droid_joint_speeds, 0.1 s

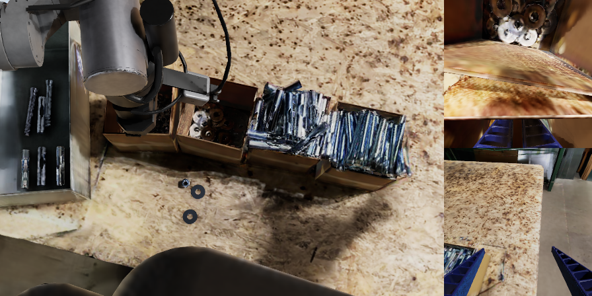R joints -17 -46 -27 -132 -59 91 -81, 437 -313 199, 78 23 -59, 26 -96 -2, 103. L joints -78 69 -68 -113 86 84 99, 339 202 46, 0 0 -100, -96 -27 0, 13. Camera 148 6 737, 24 7 -97, 29 -96 0

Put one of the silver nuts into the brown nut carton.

[0.00, 0.00, 0.00, 0.00, 0.00, 0.00, 0.00, 0.00, 0.00, -0.01, 0.00, 0.00, 0.00, 0.00, 0.08, 0.75]
